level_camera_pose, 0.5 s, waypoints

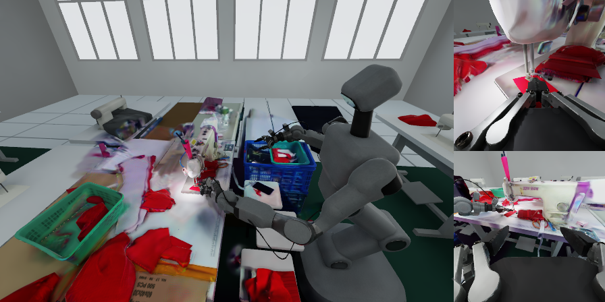R 192 650 1113, -95 28 -16, -17 1 99, 100. L -184 796 878, -60 35 72, 77 0 63, 0. Camera 815, -1 53 85, 100 1 0
R548663528405528484483501599100 L454699470440535572577500563000

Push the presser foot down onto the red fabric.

L454702470441534573577500563000
